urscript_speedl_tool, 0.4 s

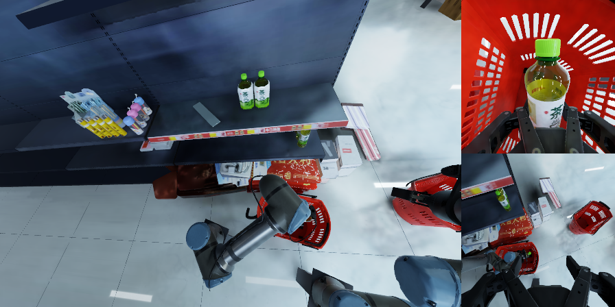R 459 574 134, 18 89 41, 92 0 -40, 87. L 265 1304 189, 12 99 -10, -3 -10 -99, 59. Camera 1596, -16 84 52, 98 19 0

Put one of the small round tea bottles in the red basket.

speedl(in_tool([0.000, 0.000, 0.000, 0.00, 0.00, 0.00]), a=5) # right
rq_move(0) # right
speedl(in_tool([-0.044, 0.023, 0.274, -0.17, -0.30, 0.28]), a=5) # left
rq_move(131) # left
